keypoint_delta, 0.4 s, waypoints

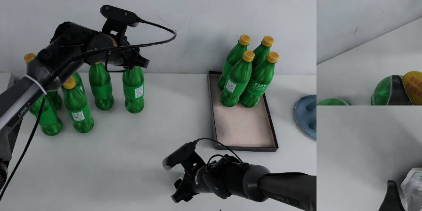R 109 702 230, -19 95 24, 78 0 62, 45. L -43 482 472, 34 74 58, 89 -4 -46, 27. Camera 721, 4 83 56, 100 -5 0

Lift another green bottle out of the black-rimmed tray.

R500484498478500484518500517 L494494501473501515521498491
